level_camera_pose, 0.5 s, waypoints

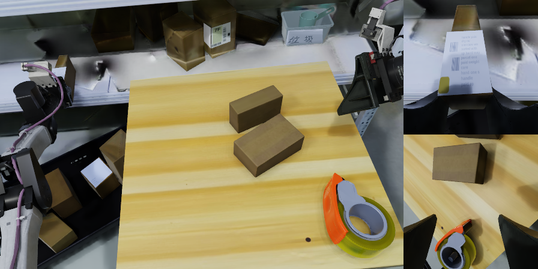R 278 531 451, -70 66 27, 68 49 55, 87. L -499 751 748, -6 17 98, 100 0 6, 44. Camera 794, -5 81 59, 100 6 0
R569633363430566527568549555087 L375688437494517598600500506044

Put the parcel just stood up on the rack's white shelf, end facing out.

L375688437494516598600500506074
